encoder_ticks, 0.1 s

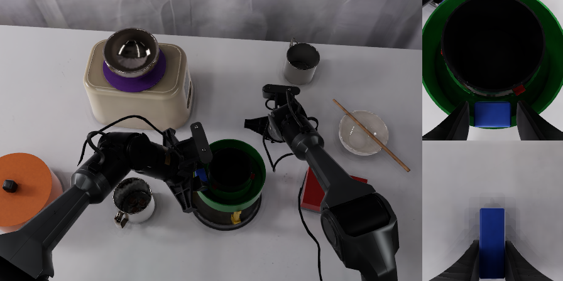R joints 16 135 -104 -11 47 34, 503 -121 21, 35 -3 -94, -8 -100 0, 19. L joints -28 95 -70 -30 49 61, 320 51 165, 17 -49 -86, -94 -34 0, 40. Camera 5 6 981, 43 3 -90, 7 -100 0
2229,3581,861,1920,2584,2437,19,1725,3130,1249,1701,2608,2743,40

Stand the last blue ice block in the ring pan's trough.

2228,3558,825,1933,2648,2419,0,1725,3130,1249,1701,2608,2743,40
